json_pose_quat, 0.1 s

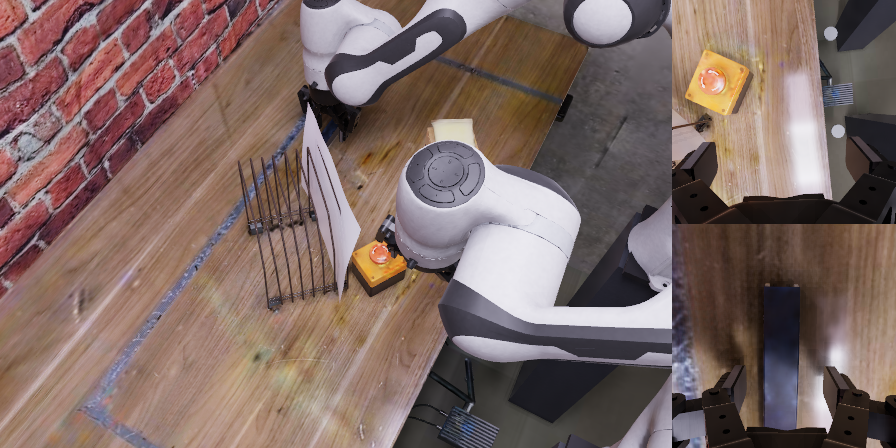R 694 -197 27, -2 -1 -100, -100 3 2, 52. L 359 130 242, 4 -24 -97, -99 8 -6, 85. Camera 273 550 996, 26 -47 -84, -88 -48 0
{"right": {"position": [0.694, -0.197, 0.027], "rotation": [0.012, 0.697, -0.717, -0.005], "gripper": 0.052}, "left": {"position": [0.359, 0.130, 0.242], "rotation": [0.067, 0.671, -0.731, 0.103], "gripper": 0.085}}

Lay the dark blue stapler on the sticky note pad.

{"right": {"position": [0.697, -0.197, 0.027], "rotation": [0.002, 0.697, -0.717, -0.003]}, "left": {"position": [0.359, 0.130, 0.241], "rotation": [0.068, 0.670, -0.732, 0.103]}}
